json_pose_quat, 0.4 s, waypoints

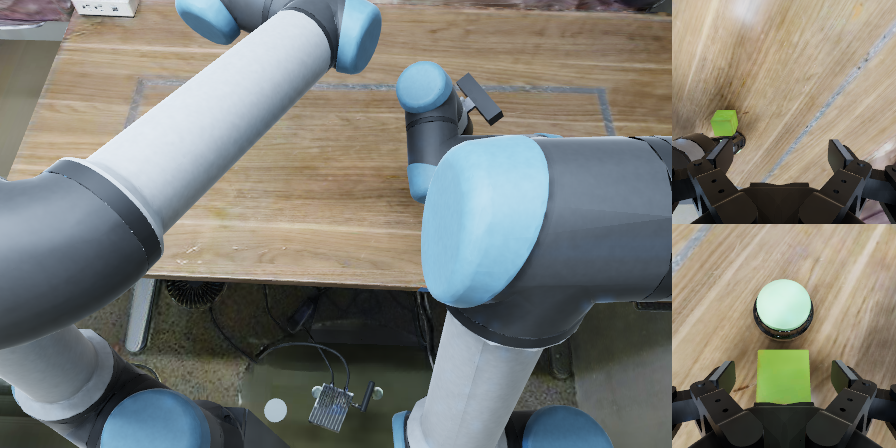R 532 -195 88, 23 -42 -88, -87 -50 1, 85. L 580 52 310, 17 -30 -94, 87 50 0, 85. Camera -46 26 914, 45 2 -89, 4 -100 0
{"right": {"position": [0.532, -0.195, 0.088], "rotation": [0.127, 0.840, -0.484, 0.210], "gripper": 0.085}, "left": {"position": [0.580, 0.052, 0.310], "rotation": [0.151, 0.493, 0.852, -0.089], "gripper": 0.085}}

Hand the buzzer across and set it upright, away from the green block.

{"right": {"position": [0.566, -0.245, 0.055], "rotation": [0.049, 0.876, -0.480, -0.009]}, "left": {"position": [0.580, 0.052, 0.309]}}
